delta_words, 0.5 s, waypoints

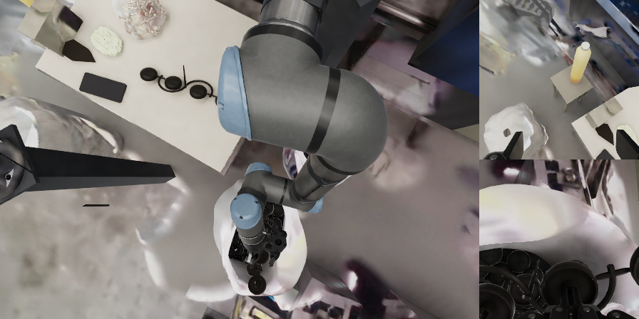R -17 884 -256, 9 81 -58, -38 -51 -77, 6. L -870 153 321, -21 88 42, 88 -2 48, 88. Camera 861, -9 99 7, 100 9 0

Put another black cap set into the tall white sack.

R right 1 down 58 away 4 tipaway 4 tipright 3 close 6 L open 1
